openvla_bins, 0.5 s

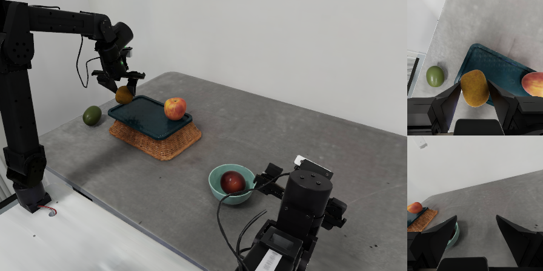R 200 100 605, 34 -26 90, 86 47 -19, 85. L -262 -144 976, 8 61 79, 97 12 -19, 54. Camera 585, -1 -82 -58

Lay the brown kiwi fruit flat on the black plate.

128 128 128 129 128 127 255 160 128 160 127 107 116 141
